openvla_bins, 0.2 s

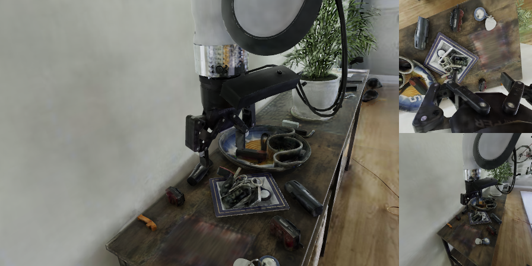R 47 47 512, 6 89 46, -80 32 -50, 88. Camera 431, -7 -90 -42

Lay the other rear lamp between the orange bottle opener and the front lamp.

131 127 125 127 127 126 255
